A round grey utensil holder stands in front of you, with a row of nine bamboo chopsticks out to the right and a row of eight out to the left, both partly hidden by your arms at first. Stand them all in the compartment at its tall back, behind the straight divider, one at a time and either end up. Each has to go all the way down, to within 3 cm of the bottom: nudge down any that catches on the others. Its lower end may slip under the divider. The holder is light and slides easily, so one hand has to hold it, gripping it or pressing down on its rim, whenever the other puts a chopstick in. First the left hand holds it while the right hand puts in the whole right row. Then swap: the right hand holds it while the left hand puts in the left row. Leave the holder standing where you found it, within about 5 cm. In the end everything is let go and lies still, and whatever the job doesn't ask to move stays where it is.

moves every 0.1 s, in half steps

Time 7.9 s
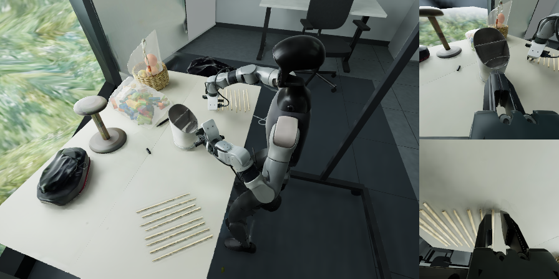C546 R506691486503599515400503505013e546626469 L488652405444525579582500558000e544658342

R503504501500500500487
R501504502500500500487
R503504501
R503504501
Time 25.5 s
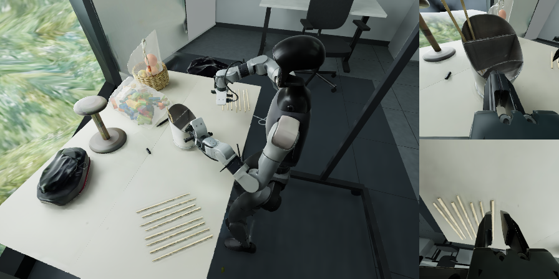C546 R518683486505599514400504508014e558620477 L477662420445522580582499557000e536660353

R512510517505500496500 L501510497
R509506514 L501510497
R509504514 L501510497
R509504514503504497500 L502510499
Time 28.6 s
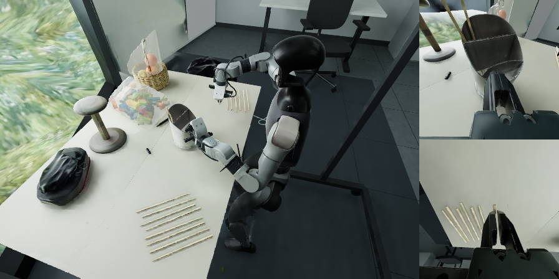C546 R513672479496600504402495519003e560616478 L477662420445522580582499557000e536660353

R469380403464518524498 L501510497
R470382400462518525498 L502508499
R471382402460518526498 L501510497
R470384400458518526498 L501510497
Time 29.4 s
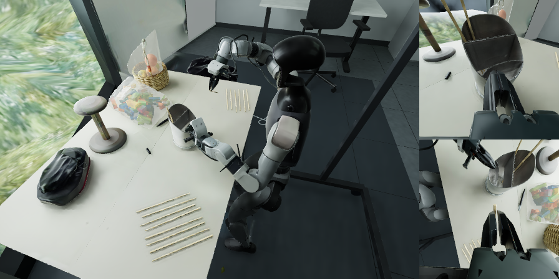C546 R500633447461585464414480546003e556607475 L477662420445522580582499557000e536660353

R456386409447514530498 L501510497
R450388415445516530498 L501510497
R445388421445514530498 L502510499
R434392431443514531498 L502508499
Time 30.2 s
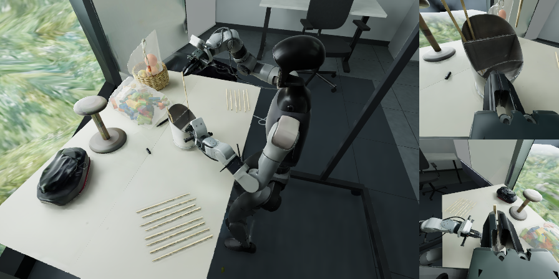C546 R474602426430531436431492572003e539611464 L477662420445522580582499557000e536660353

R423464523468506519498 L502510499
R450482520481502512498 L501510497
R469488516490500509498 L501510497
R489488504496498508498 L501510497
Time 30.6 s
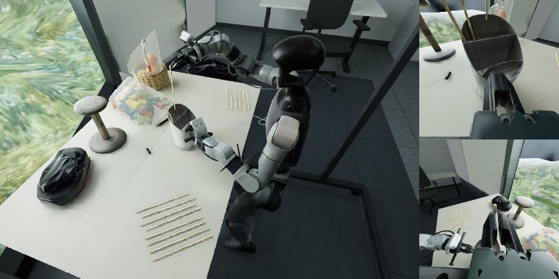C546 R464600431426518436434498575003e538612461 L477662420445522580582499557000e536660353

R498488494 L501510497
R503486489501496504498 L501510497
R505488488 L501510497
R505490488 L501508497
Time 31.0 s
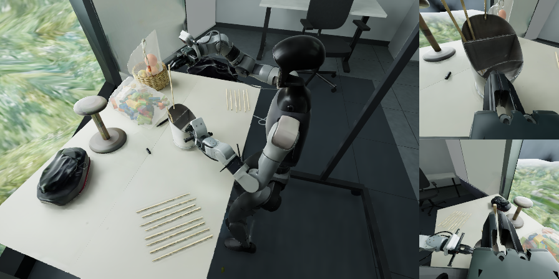C546 R464600431425518436435498576003e537611461 L477662420445522580582499557000e536660353

R506490486501494504498 L501510497
R505490488 L502510499
R502492493 L502508499
R501496496 L501510497
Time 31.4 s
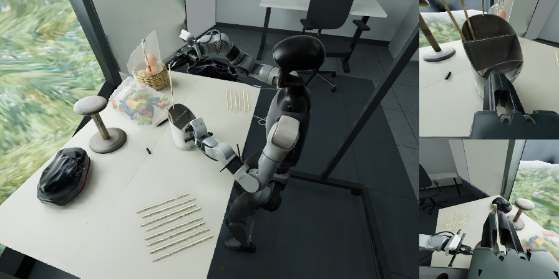C546 R464598430426517434433497574003e537611461 L477662420445522580582499557000e536660353

L501510497
L501510497
L502510499
L501510497
R502512499 L501510497
R502526499 L501510497
R499554496501502497498 L501510497
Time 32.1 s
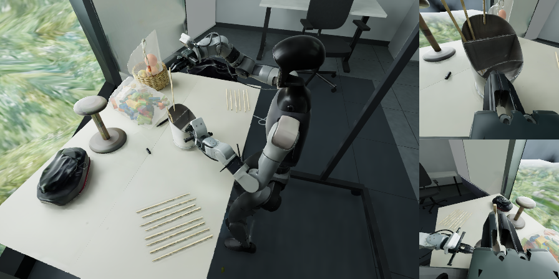C546 R464603429427519435433497574003e537614461 L477662420445522580582499557000e536660353

R496572493503500495498 L501510497
R489588487504500494498 L501510497
R482598485508500491498 L502510499
R481602485510502491498 L501510497
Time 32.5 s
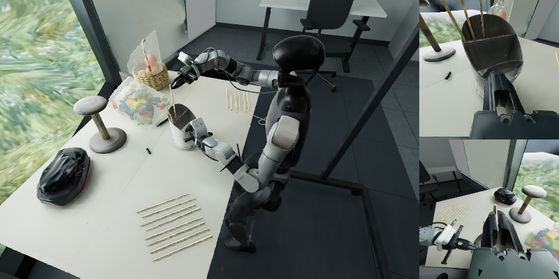C546 R463620426428524435432499574003e538623461 L477662420445522580582499557000e536660353

R480602490508502491498 L501510497
R482590495506502494498 L501510497
R485576499505502496498 L501510497
R490552503 L501510497
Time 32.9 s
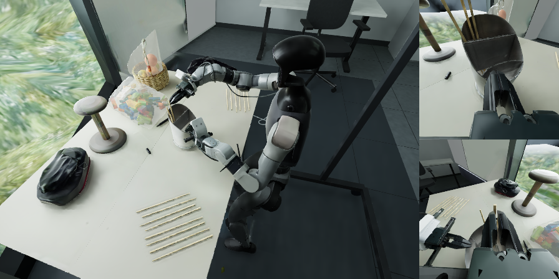C546 R460635425429530436433499574003e538629459 L477662420445522580582499557000e536660353

R494536502 L501510497
R499518503503500501514 L501510497
R500508500500500500512 L501510497
R507498510504500499508 L501510497
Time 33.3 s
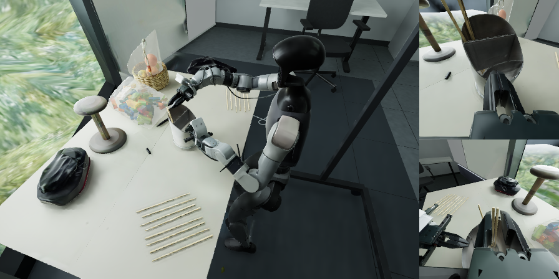C546 R460638425429530436433498574014e538630459 L477662420445522580582499557000e536660353

R516492518508500498500 L502510499
R538486538523498493500 L501510497
R551486555532496490500 L501510497
R571494576547492483500 L501510497
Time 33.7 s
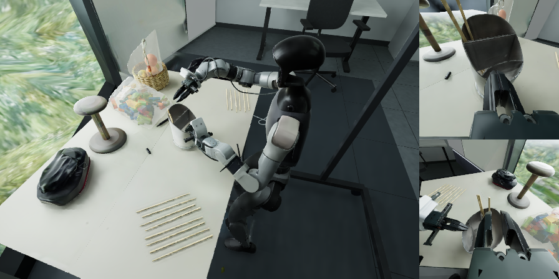C546 R466636434431542441432489572014e542626465 L477662420445522580582499557000e536660353

R582502585554490478500 L501510497
R586520598560490472500 L501510497
R585536601562490470500 L501510497
R586550603561490468500 L501510497
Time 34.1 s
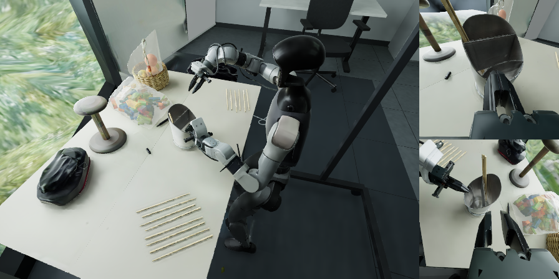C546 R482638451444571457424477561014e550616473 L477662420445522580582499557000e536660353

R586558603559488466500 L501508497
R584566599556486465500 L502510499
R584570597553484464500 L502510499
R584578593551482463500 L501510497
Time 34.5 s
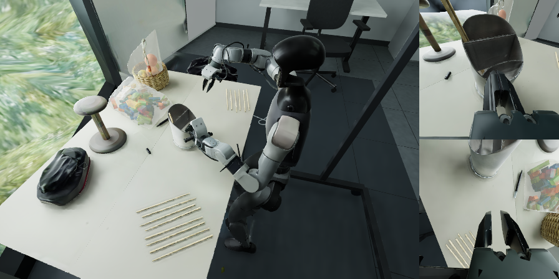C546 R497649467465591480413476544014e558613477 L477662420445522580582499557000e536660353

R586588592548480461500 L501510497
R586594586545476462500 L501510497
R587598581541474464500 L501510497
R582598570535474466500 L501510497
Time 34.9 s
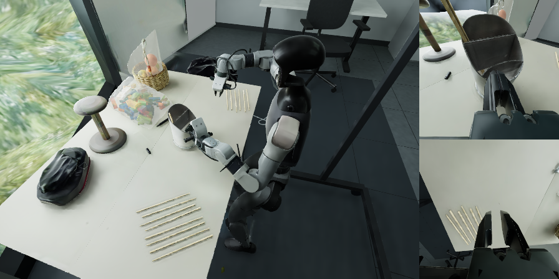C546 R513666481489599501404489524014e563615479 L477662420445522580582499557000e536660353

R577598561532472469500 L501510497
R563586547526476475500 L501510497
R555574539520478479500 L501510497
R536550526515486487500 L501510497
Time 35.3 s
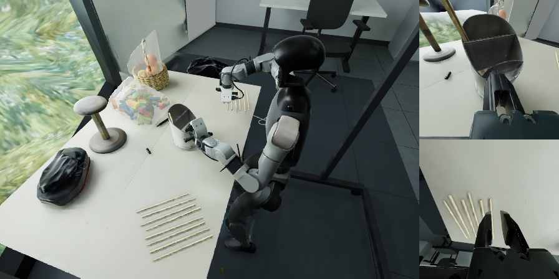C546 R524681487503599513400502507014e565619479 L477662420445522580582499557000e536660353

R524534517510492491500 L501510497
R513518513505498496500 L501510497
R507508510 L501510497
R505504509 L501510497
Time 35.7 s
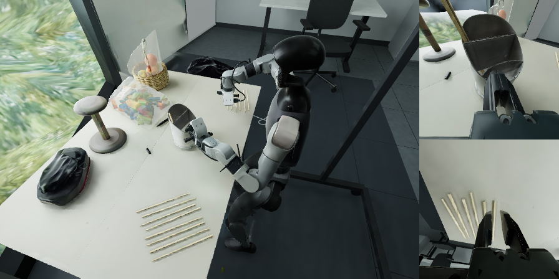C546 R525684487505599515400505503014e565620479 L477662420445522580582499557000e536660353

R506502511 L501510497
R506502511 L501510497
R506502511 L501510497
R505502509 L501510497
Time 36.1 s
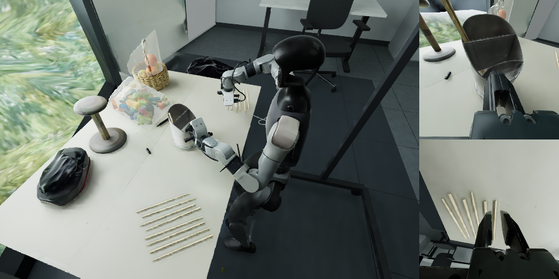C546 R526685488506599516400505503014e566620479 L477662420445522580582499557000e536660353

R502500506 L501510497
R499498504 L501510497
L501510497
L501510497
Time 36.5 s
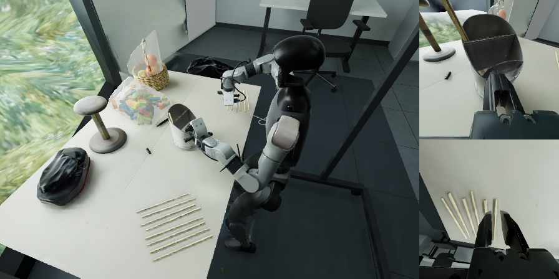C546 R526685488506599516400505504014e566620479 L477662420445522580582499557000e536660353

L501510497
L501510497
R501510502 L501510497
R499522504 L501510497
R499530503 L501510497
R497534499 L501510497
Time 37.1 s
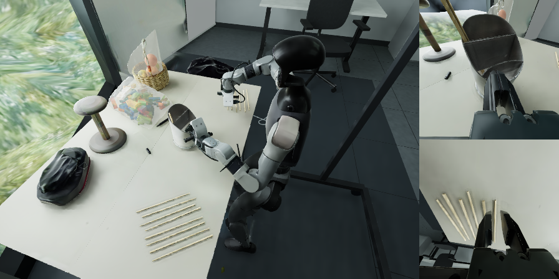C546 R526688489505599516400504505014e565621479 L477662420445522580582499557000e536660353

R499528498 L501510497
R501524497 L501510497
R503514497499498498486 L501510497
R503510497499496498486 L501510497
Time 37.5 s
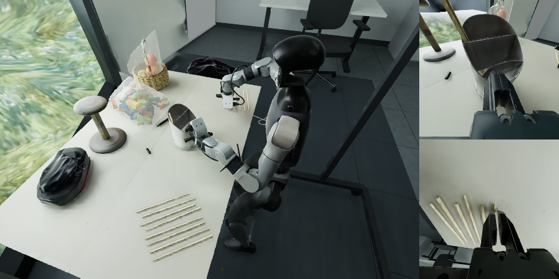C546 R525691489505598517400504505003e564623479 L477662420445522580582499557000e536660353

R501506496 L501510497
R501504496 L501510497
R503504495 L501510497
R498492492498500501498 L502510499
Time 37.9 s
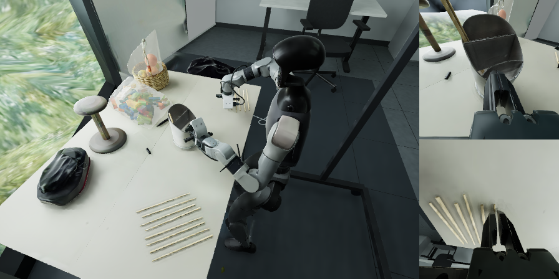C546 R525691490505598517400504504003e564623479 L477662420445522580582499557000e536660353

R494480487495502504498 L501510497
R485452473489508512498 L501510497
R477428461485512518498 L501508497
R469402436476514524498 L501510497
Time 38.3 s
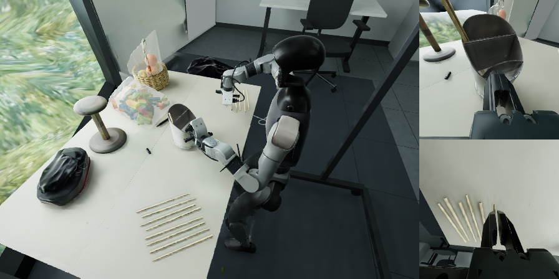C546 R523682486498599512400497509003e567619480 L477662420445522580582499557000e536660353

R467390418469516529498 L502510499
R466382406466516530498 L501508497
R466380400464514531498 L501510497
R466382400459514530498 L501510497
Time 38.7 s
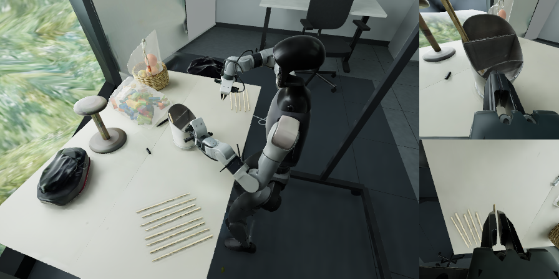C546 R516661471480598494404481521003e570612480 L477662420445522580582499557000e536660353

R468382401457514529498 L501508497
R466384402454512527498 L501510497
R464384402454512527498 L501510497
R460388403452512526498 L501508497
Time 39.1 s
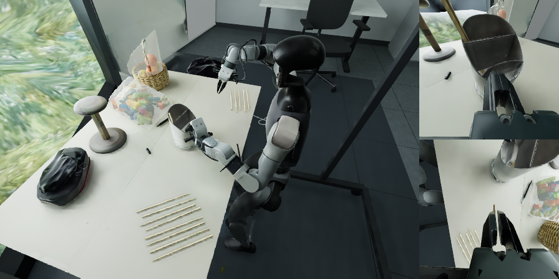C546 R509641454462588472410472534003e568608479 L477662420445522580582499557000e536660353

R459388404449512525498 L501510497
R452390410447514524498 L502508499
R450390415445514524498 L502510499
R443394420442514523498 L501510497
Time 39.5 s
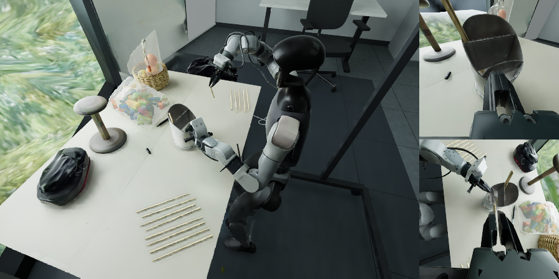C546 R499622438446569451418471550003e558608476 L477662420445522580582499557000e536660353

R436394424442514521498e421516464 L501508497
R424398434440516522498e421520456 L501508497
R414402448438518522498 L501510497
R401416473441518519498 L501510497
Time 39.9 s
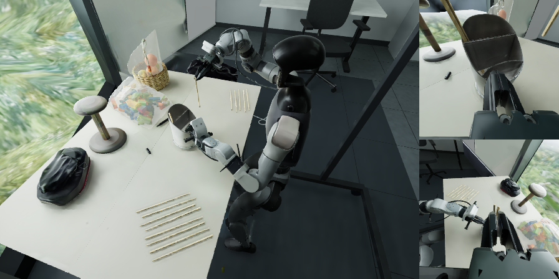C546 R485607425435541436426483565003e544611469 L477662420445522580582499557000e536660353

R395428486445514518498 L501510497
R401450513461512515498 L501510497
R414468528473510513498 L501510497
R443482527486506509498 L501510497
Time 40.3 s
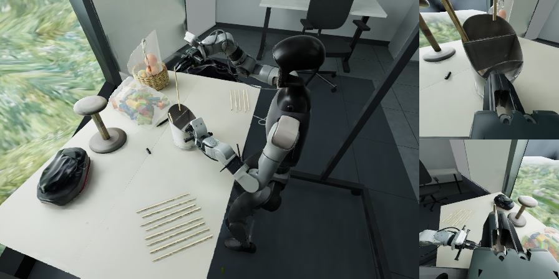C546 R468600428427521435433497574003e538613463 L477662420445522580582499557000e536660353

R466490517492502507498 L501510497
R487490504497498505498 L501510497
R498490492500496506498 L501510497
R504490486501496504498 L501510497
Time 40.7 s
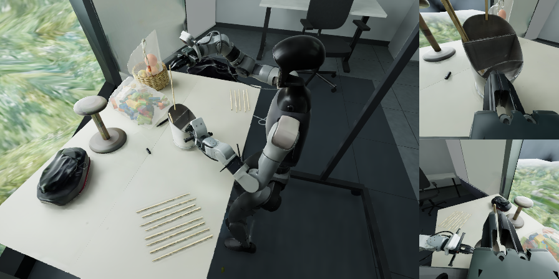C546 R464600431425518436435498576003e538612462 L477662420445522580582499557000e536660353

R506488486501496504498 L501510497
R506490486501496504498 L501510497
R506490486501496504498 L501510497
R505490490 L501510497
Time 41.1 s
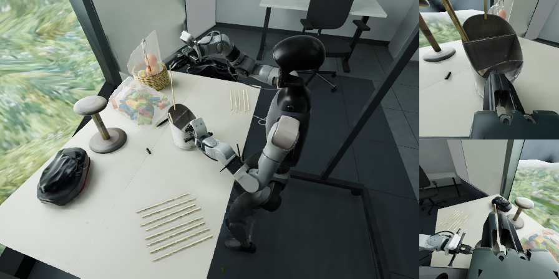C546 R465600430426518435434497575003e537612461 L477662420445522580582499557000e536660353

R503494495 L501510497
R503494495 L501508497
R501496496 L501510497
L501510497
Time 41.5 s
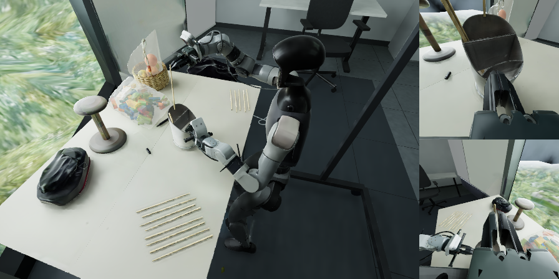C546 R465599429426517435434496575003e537612461 L477662420445522580582499557000e536660353

L501508497
L501510497
L501510497
R500518500 L501510497
R500536500 L501510497
R492574494504498494498 L501510497
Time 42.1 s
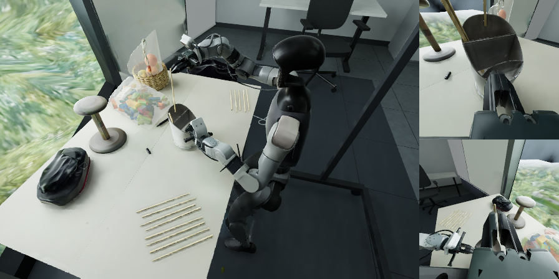C546 R465604429426518435433498575003e538616462 L477662420445522580582499557000e536660353

R486598490508498491498 L501510497
R479622486511500490498 L501510497
R475628487513502489498 L502510499
R477616488512502492498 L501510497
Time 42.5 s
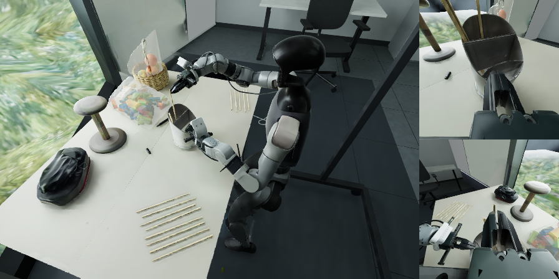C546 R462624426429526435432500573003e538625460 L477662420445522580582499557000e536660353

R479604494510502493498 L501510497
R485578500507502496498 L501510497
R492554501 L501510497
R497528503504500501514 L501510497
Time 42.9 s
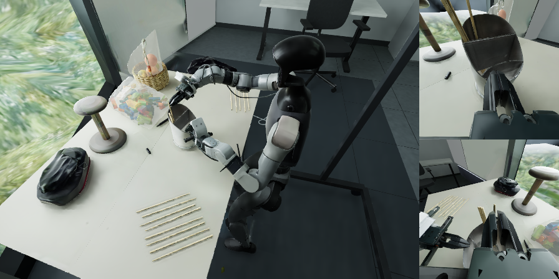C546 R459637425429529436433500574004e538629458 L477662420445522580582499557000e536660353

R501514502503500501512 L501510497
R509502510506500500508 L501510497
R518496515510498497500 L501510497
R538488538523498493500 L501510497
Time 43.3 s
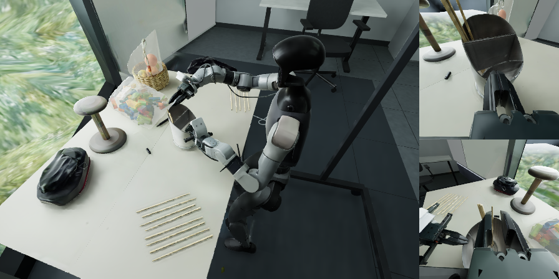C546 R461637428429532438433497574014e539628461 L477662420445522580582499557000e536660353

R556486556534496487500 L501510497
R577492576546492481500 L501510497
R590506584555488474500 L501510497
R596528595560488470500 L501510497
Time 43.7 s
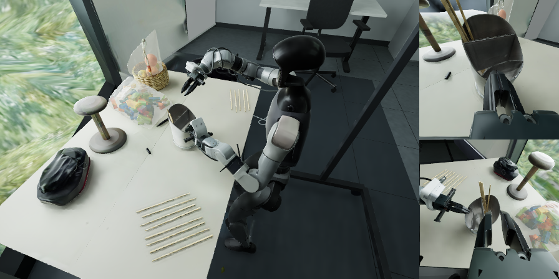C546 R474634442437556447429484568014e546620470 L477662420445522580582499557000e536660353

R595542598563488467500 L501510497
R594556596562488465500 L501510497
R592564596560486464500 L501510497
R593576594557484463500 L501510497
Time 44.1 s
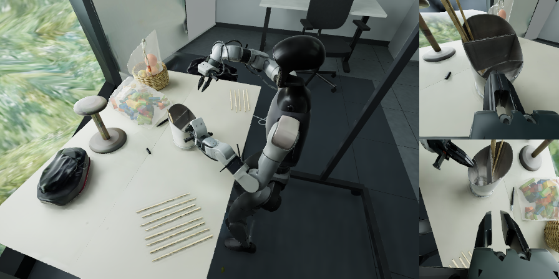C546 R491643459455583467419478554014e555614476 L477662420445522580582499557000e536660353

R593578594555482463500 L501510497
R595586591551480463500 L502510499
R596592589548478461500 L501510497
R594598583545476462500 L501510497
